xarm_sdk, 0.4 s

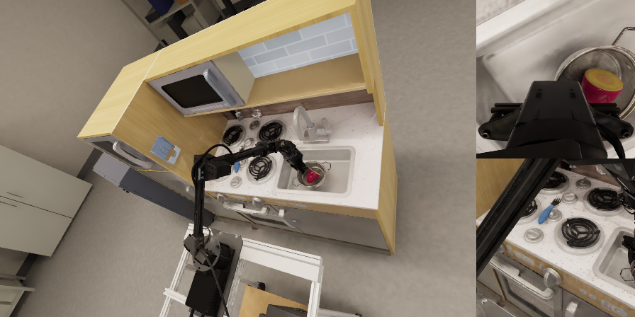R 361 -168 50, -5 -15 -99, -44 -88 16, 8. Camera -13 -501 791, 40 60 -69, 28 -80 -53
arm.set_servo_cartesian([361.2, -167.6, 49.9, 170.8, -1.1, -26.2])
arm.set_gripper_position(137)

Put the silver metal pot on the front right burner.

arm.set_servo_cartesian([359.6, -167.7, 52.7, 171.0, 0.1, -25.9])
arm.set_gripper_position(0)
